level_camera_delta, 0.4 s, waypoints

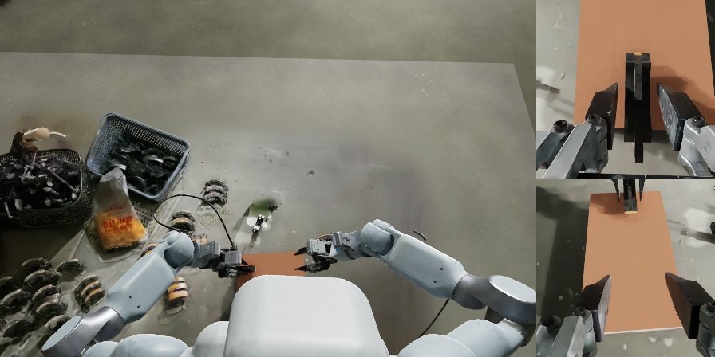R 84 1292 354, -71 71 -2, -3 0 100, 46. L -83 1355 348, 61 79 2, 3 0 -100, 31. Camera 1442, -1 89 45, 100 1 0

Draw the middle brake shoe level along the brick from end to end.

R502502500500500500499 L497496500500500500505
